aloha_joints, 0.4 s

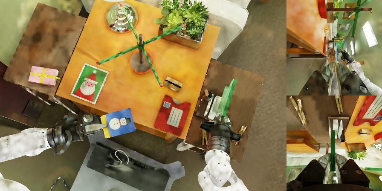R joints -38 -20 -3 -109 -93 1 37, 518 -263 177, 80 5 -60, -5 100 2, 12. L joints 78 -41 -7 -57 -123 9 -74, 300 147 94, 58 -82 0, 0 0 100, 2. Camera 224 -60 1336, 20 9 -98, 39 -92 0
[1.365, -0.718, -0.118, -0.990, -2.143, 0.158, -1.294, 0.01, -0.659, -0.342, -0.047, -1.901, -1.631, 0.025, 0.646, 0.11]

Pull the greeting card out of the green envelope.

[1.365, -0.718, -0.118, -0.990, -2.143, 0.158, -1.294, 0.00, -0.687, -0.413, -0.061, -1.921, -1.663, 0.048, 0.759, 0.00]
